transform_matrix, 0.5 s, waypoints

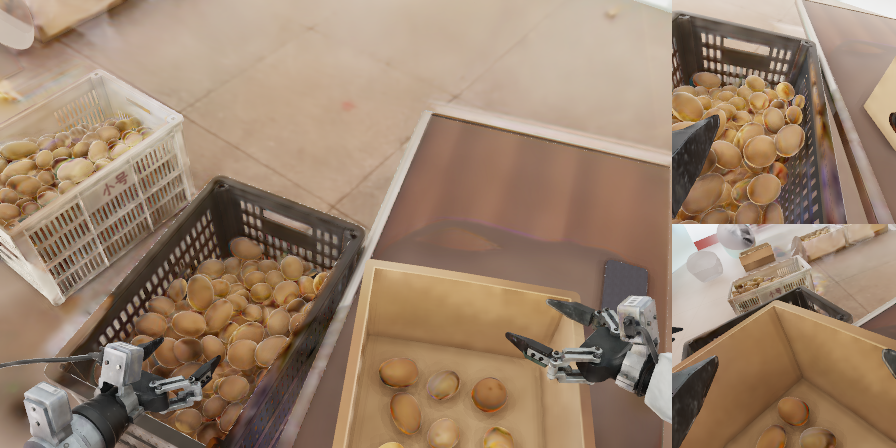R 486 -294 259, 70 67 -25, 61 -74 -28, 101. L 530 150 154, 79 -51 -34, -46 -86 23, 101. Camera 68 -26 926, 66 -4 -75, -6 -100 0
right matrix: 0.369 0.613 0.699 0.486 -0.042 -0.740 0.671 -0.294 0.929 -0.277 -0.247 0.259; gripper: 0.101
left matrix: 0.410 -0.460 0.788 0.530 0.023 -0.858 -0.513 0.150 0.912 0.228 -0.341 0.154; gripper: 0.101

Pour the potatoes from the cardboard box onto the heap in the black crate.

right matrix: 0.376 0.779 0.502 0.534 0.054 -0.559 0.827 -0.291 0.925 -0.284 -0.252 0.257; gripper: 0.099
left matrix: 0.506 -0.556 0.659 0.501 -0.072 -0.789 -0.610 0.083 0.860 0.261 -0.439 0.190; gripper: 0.098
